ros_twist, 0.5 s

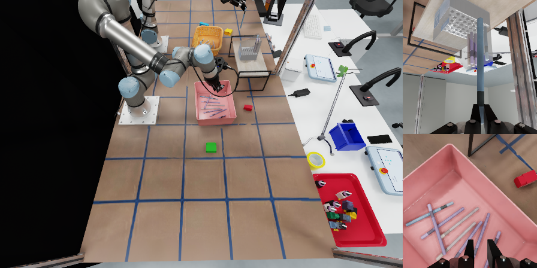R 512 -379 212, 27 21 -94, 75 -66 7, 17. L 700 131 408, 55 -70 -45, 79 61 2, 7. Camera 420 -1111 979, 0 49 -87, 100 -1 -1

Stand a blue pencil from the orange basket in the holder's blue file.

right_twist: {linear: {x: -0.044, y: -0.051, z: -0.161}, angular: {x: 0.00, y: 0.09, z: -0.38}}
right_gripper: {position: 0.017}
left_twist: {linear: {x: 0.100, y: -0.094, z: 0.017}, angular: {x: -0.03, y: -0.02, z: 0.00}}
left_gripper: {position: 0.000}
